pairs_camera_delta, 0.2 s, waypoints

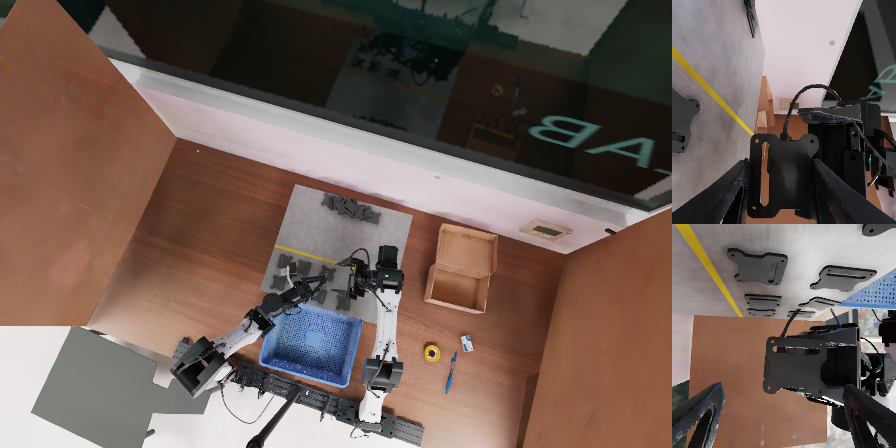R 3 169 1244, -84 2 54, -14 96 -26, 78. L -43 180 1264, 86 -46 21, 6 -32 -95, 39. Camera 1475, -1 -27 -96

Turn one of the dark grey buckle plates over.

R: position x=-8 y=+7 z=+5 rotation rx=-2.5 ry=-1.5 rz=+0.0 grip=+1 | L: position x=+0 y=-4 z=-9 rotation rx=+1.6 ry=+1.0 rz=-0.3 grip=-39
